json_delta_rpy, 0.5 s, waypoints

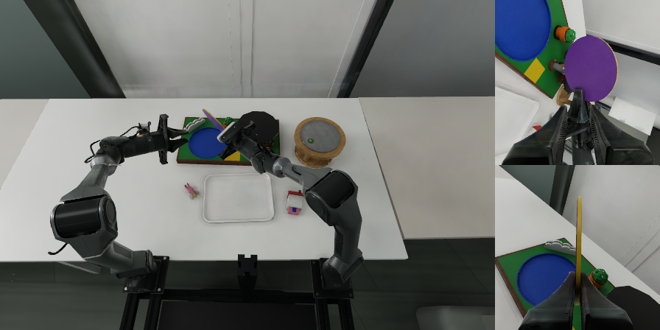R 439 51 181, 75 56 -34, 65 -69 30, 4. L 384 189 227, 54 -72 -43, 47 -16 87, 24. Camera -137 -21 907, 52 0 -86, 0 -100 0

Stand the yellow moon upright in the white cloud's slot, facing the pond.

{"right": {"position": {"x": 27.1, "y": 23.5, "z": -5.1}, "rotation": {"roll": -13.8, "pitch": -20.1, "yaw": 13.6}, "grip": 0.00}, "left": {"position": {"x": 31.9, "y": 22.9, "z": 1.2}, "rotation": {"roll": 2.1, "pitch": -4.8, "yaw": 0.9}, "grip": 0.25}}
